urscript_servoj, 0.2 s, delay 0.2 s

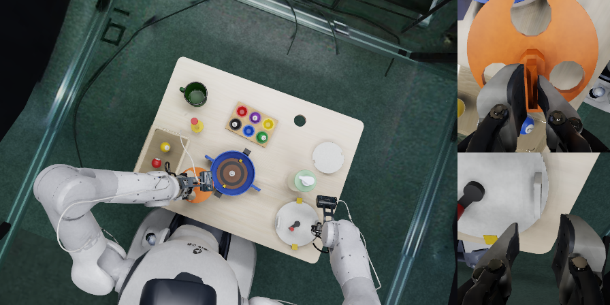R joints -118 52 76 -117 39 3 35, 297 -388 92, 0 0 -100, 23 -97 0, 29. L joints 133 68 -114 -135 -22 5 -9, 283 108 145, 16 -32 -94, -91 -40 -2, 8. Camera 334 -13 1535, 8 3 -100, 34 -94 0
servoj([-2.0581, 0.9152, 1.3262, -2.0497, 0.6849, 0.0457, 0.6191]) # right
rq_move(196) # right
servoj([2.3173, 1.1862, -1.9829, -2.3597, -0.3836, 0.0930, -0.1636]) # left
rq_move(239) # left

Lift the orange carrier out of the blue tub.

servoj([-1.9950, 0.9331, 1.3182, -2.0771, 0.6975, 0.0460, 0.6319]) # right
rq_move(194) # right
servoj([2.5133, 1.1854, -1.9636, -2.3710, -0.4188, 0.3026, -0.0606]) # left
rq_move(255) # left
